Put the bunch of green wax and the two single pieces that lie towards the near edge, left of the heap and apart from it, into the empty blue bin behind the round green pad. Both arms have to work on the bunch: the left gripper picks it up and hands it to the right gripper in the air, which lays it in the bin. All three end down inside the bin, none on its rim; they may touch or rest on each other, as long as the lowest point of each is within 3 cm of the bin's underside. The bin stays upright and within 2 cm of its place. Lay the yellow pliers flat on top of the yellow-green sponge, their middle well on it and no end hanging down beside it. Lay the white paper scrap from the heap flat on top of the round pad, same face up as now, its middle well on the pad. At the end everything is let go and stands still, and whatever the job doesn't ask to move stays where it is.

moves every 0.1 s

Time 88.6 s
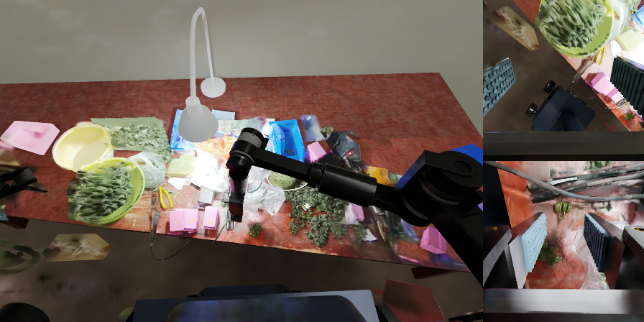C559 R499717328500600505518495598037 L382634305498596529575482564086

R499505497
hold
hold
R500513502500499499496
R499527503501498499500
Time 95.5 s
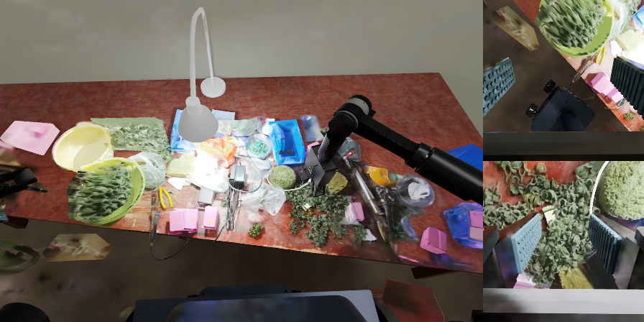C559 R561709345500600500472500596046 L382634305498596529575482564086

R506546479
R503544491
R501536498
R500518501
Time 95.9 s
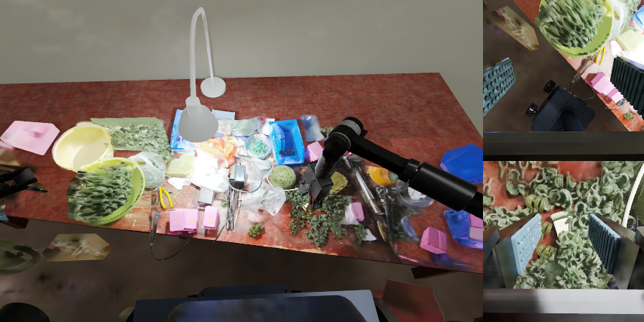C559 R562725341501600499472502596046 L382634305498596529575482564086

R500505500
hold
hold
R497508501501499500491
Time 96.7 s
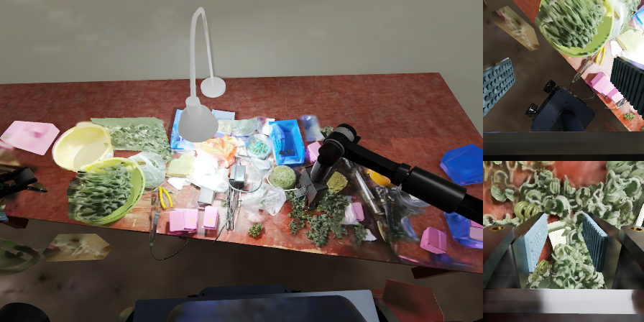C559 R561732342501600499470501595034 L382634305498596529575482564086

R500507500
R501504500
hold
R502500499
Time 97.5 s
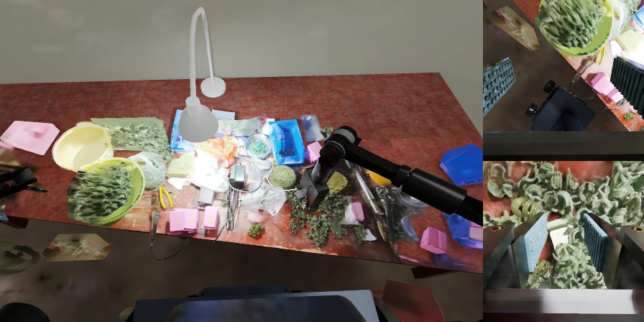C559 R562733341501600499470501595034 L382634305498596529575482564086

R504500499
R502502500
R500504500
R500504500
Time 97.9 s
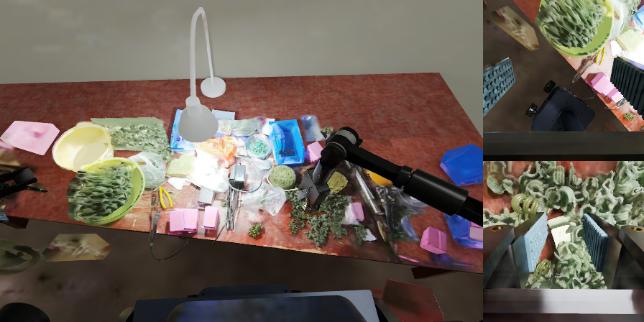C559 R563734341501600499470501595034 L382634305498596529575482564086

R500504500
R500503500
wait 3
R501499500
R502498499
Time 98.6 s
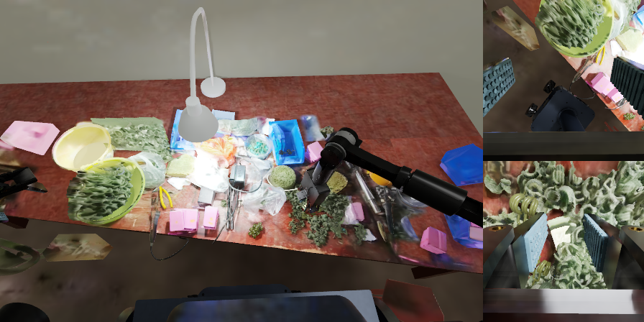C559 R563735341501600499470501595034 L382634305498596529575482564086

R501499499500500500485
R500499500500500500485
R500500500500500500489
hold
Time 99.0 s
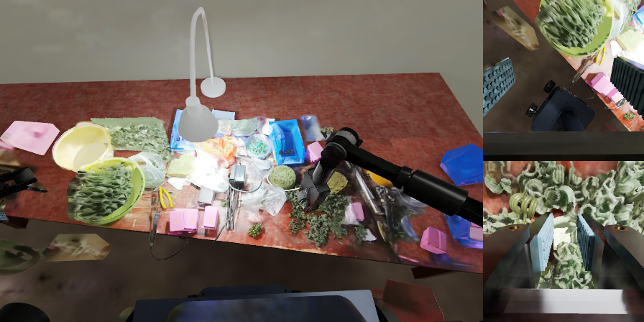C559 R563734341500600499470501595022 L382634305498596529575482564086

hold
hold
R500497500
R500495500
R500494500
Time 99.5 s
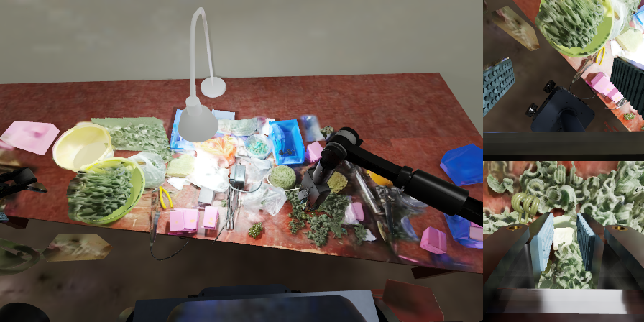C559 R563734341501600499470501595022 L382634305498596529575482564086

R500494500
R500496500
hold
hold
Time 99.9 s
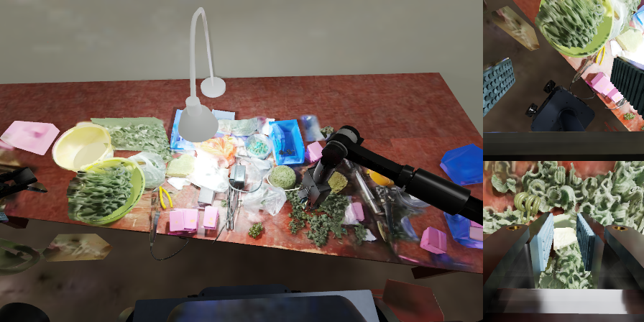C559 R563732341501600499470501595022 L382634305498596529575482564086

hold
R500486500
R500471501
R489468516
R479471529
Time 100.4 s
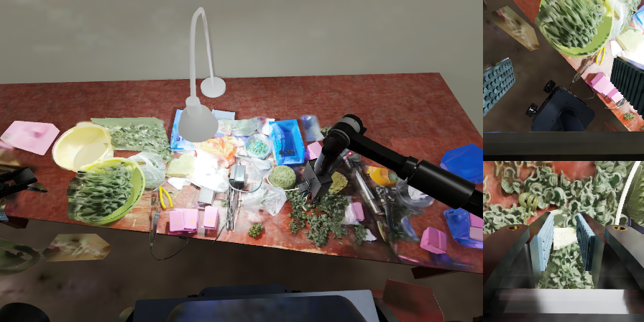C559 R562723343501600499471501596022 L382634305498596529575482564086

R469483538
R465495543
R464499543
R464499542
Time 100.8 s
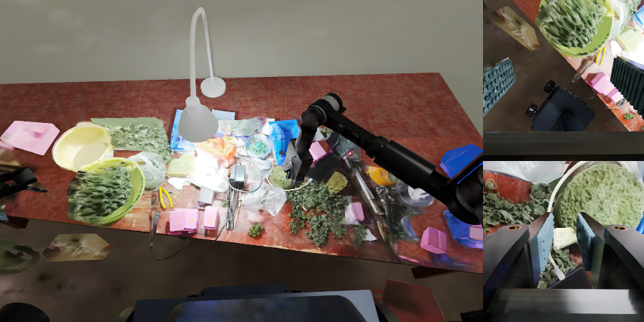C559 R547719363501600499470501595022 L382634305498596529575482564086

R472508530
R481516517
R492517507
R498514502
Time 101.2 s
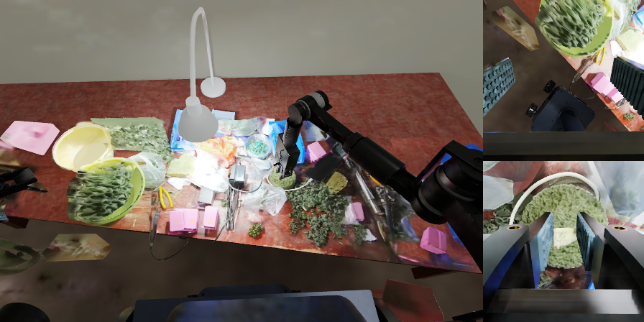C559 R541724370500600499470501596022 L382634305498596529575482564086

R499507500500500500522
R500502500500500500522
R500500500500500500517
R500500500500500500505
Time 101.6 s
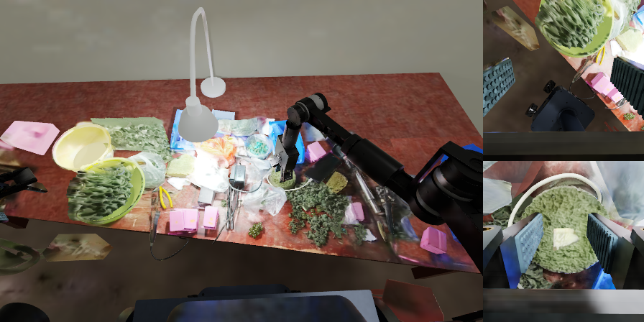C559 R541725369500600499470501595043 L382634305498596529575482564086

hold
hold
R500489500 L506507506500491499460
R500477500 L511514511500483497460
R502463496500500500513 L517523517500475496469
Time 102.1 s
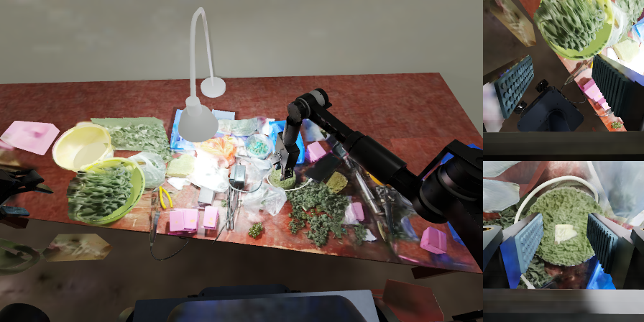C559 R541719369501600499470501595044 L385638308496596529560479577048

R505454493500501500513 L522528522500468494489
R507464491494515504511 L524530523500466494508
R507478488488529508500 L524531523500466495506
R509482483485532510500 L524531524500466495500
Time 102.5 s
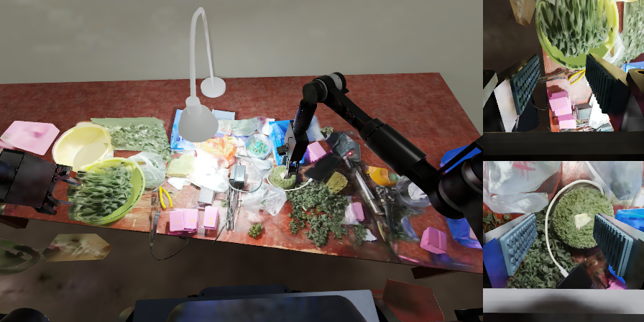C559 R543706364492599488497512599054 L394651319490596526510475596045

R511480480485532510500 L524531524499466494500
R513479479485532510500 L524531524499466494500
R513480479485532510500 L525531523500466494500
R513480480485532510500 L525530523500466494500
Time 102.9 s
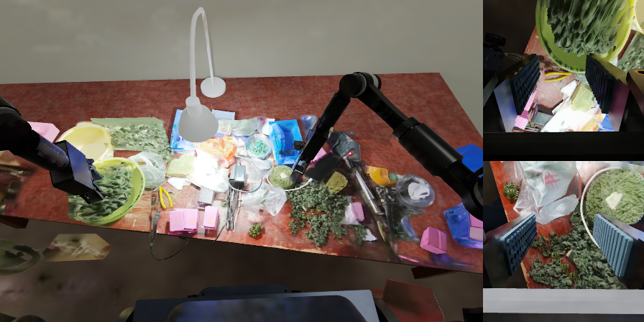C559 R548697355469592476540536585054 L404663329487597521457476587045

R513479480485532510500 L525531523499466494500
R514480479485532510500 L524531523499466495500
R514480479486532510500 L523530521500466495500
R513480480486532510500 L521527517500466494500
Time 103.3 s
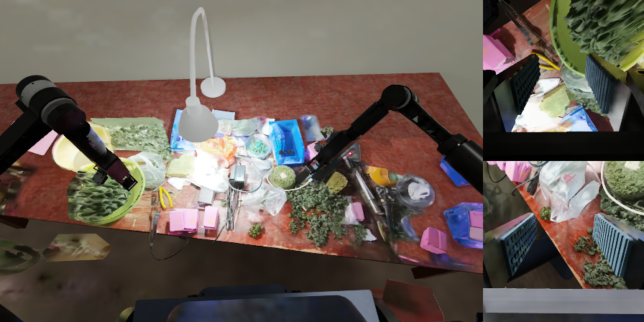C559 R552688346445580477566559547054 L413676339487598514416481552045

R513480481486531510500 L518526515500466494500
R512485486489524507500 L518529514500468494500
R509489489492518505500 L519532514500470494500
R504494494496509503500 L521540513500473495500
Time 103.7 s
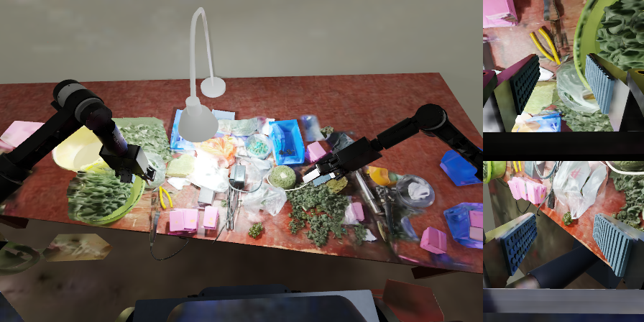C559 R556683341432572486570570516054 L421688345490599509401490506045

R502499499 L522547512499477496500
L521551509499476496500
L519552506500474496500
L515543502500480496500
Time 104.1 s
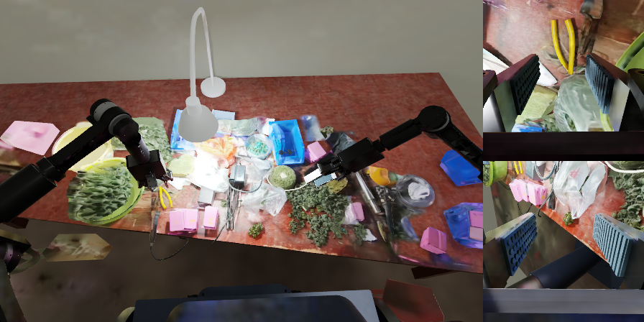C559 R557682341431571486570570514054 L429709349494600506405496469045

L511533500500484497500
L505517500500491499500
L501504501
hold
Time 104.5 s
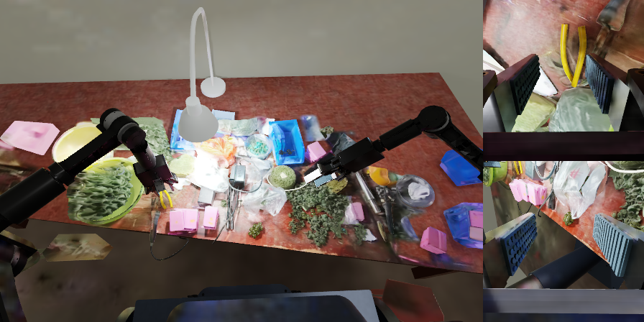C559 R557683341431571486570570514054 L431716349495600506409498459045

hold
hold
L500514500500500500477
L500528501500501500477
L499535501500501500484
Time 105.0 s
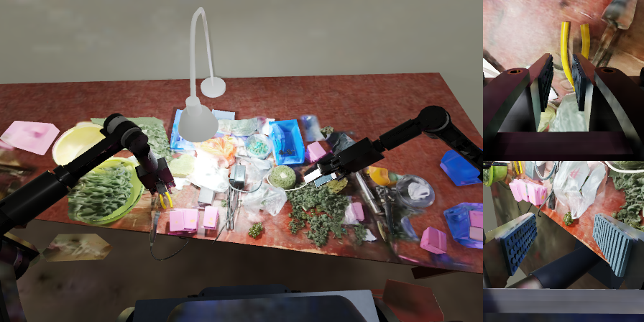C559 R557683341431571486570570514054 L431722350495600506408498460018

L499536501
L500526500500500500505
L500517500
L500513501
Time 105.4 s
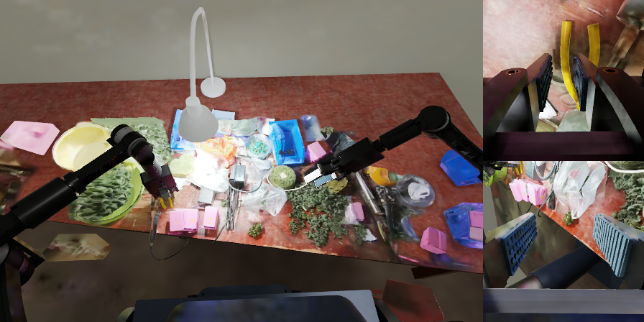C559 R557683341431571486570570514054 L431732350495600506408498460021

L499512502
L500507500500500499480
L500502500500500500480
L500500500500500500489
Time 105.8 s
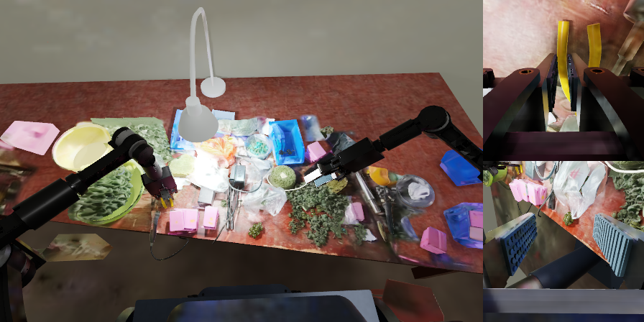C559 R557683341431571486570570514054 L431735351495600507408498460010

L500500500500500500491
L500500500500500500491
L500500500500500500491
L502494499
L503488498
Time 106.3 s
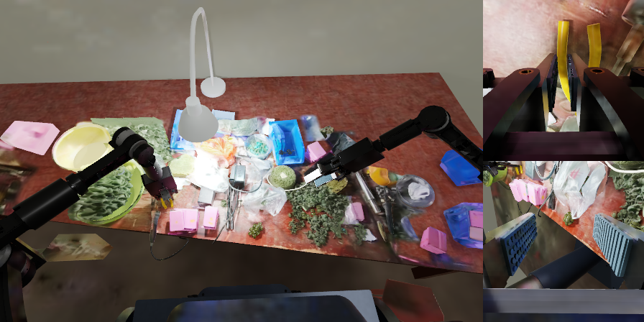C559 R557683341431571486570570514054 L430735350495600506408498460010

L503475497
L502464498
L501466499
L501471499
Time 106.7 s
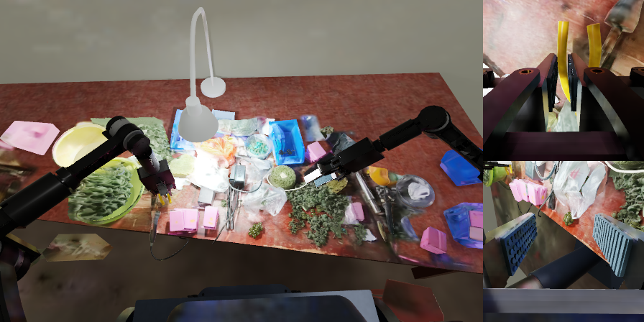C559 R557683341431571486570570514054 L432721349495600506408498460010

L500484499
L500495500
hold
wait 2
L501500505500509500491
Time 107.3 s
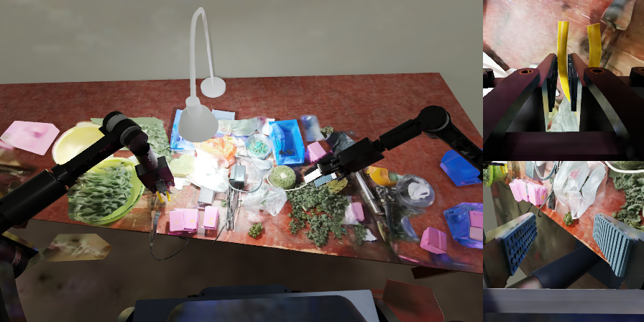C559 R557683341431571486570570514054 L432718350495600507407498463010

L502499510500518500491
L504498515500528500491
L506498519500535500491
L506498521500536500491
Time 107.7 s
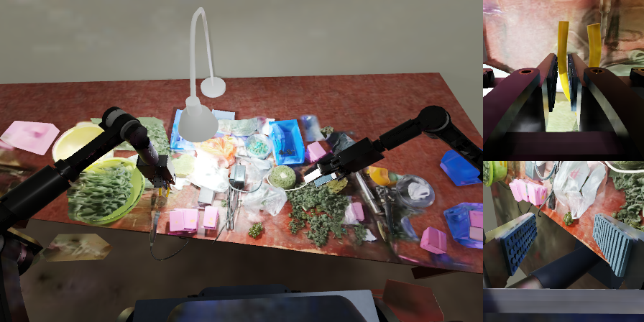C559 R557683341431571486570570514054 L433718355498600507400497500010

L506498520500536500491
L506498520500536500491
L506498521500536499491
L506498521500536499491
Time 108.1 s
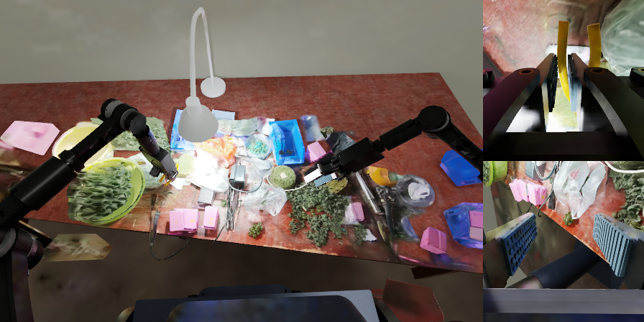C559 R557683341431571486570570514054 L435717365502600507420498560010

L506498520500536500491
L506497520500536500491
L507497520500536500491
L506499518500535500491
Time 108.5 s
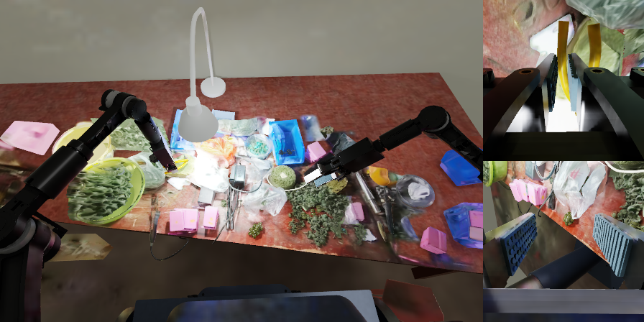C559 R557683341431571486570570514054 L436716372505600504459498591010

L506501515500534500491
L504513513499519500491
L503524511499504500491
L502521505
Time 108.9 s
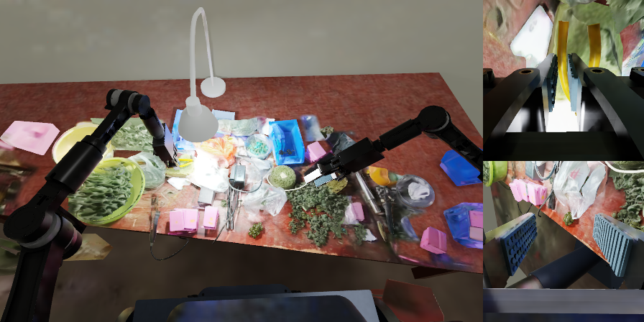C559 R557683341431571486570570514054 L438722378506600502488499599010

L502514501
L501507500500500500514
L500502500500500500511
L500500500500500500510
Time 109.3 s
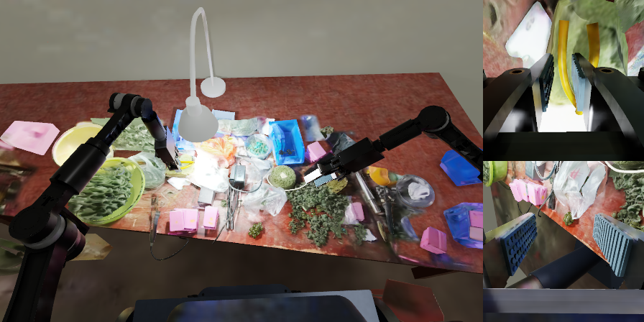C559 R557683341431571486570570514054 L438724379506600502488499599018

L500500500
hold
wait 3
L499490500
L499480500
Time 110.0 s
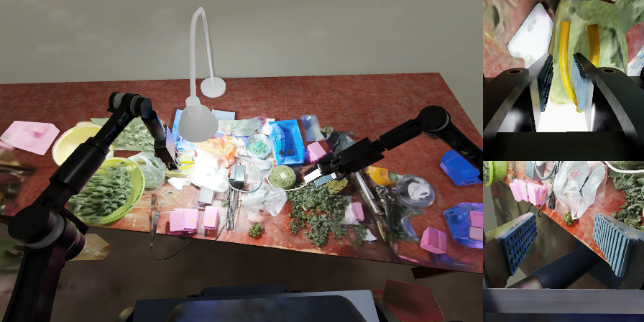C559 R557683341431571486570570514054 L438722378506600502488499599019

L498471500
L498466499
L500461489500498500540
L503458479500497500540
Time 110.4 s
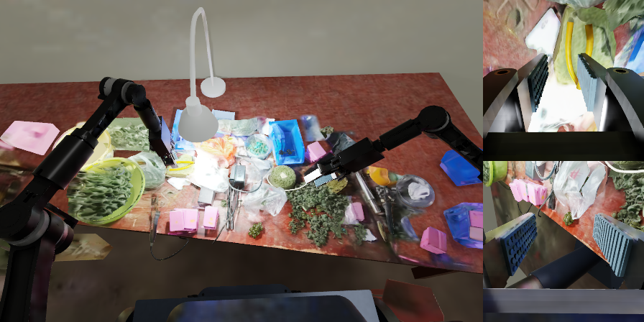C559 R557683341431571486570570514054 L438707375506600502486499599039

L507472464500495500533
L512488452500492501513
L513495447500492501500
L513496448500492501500
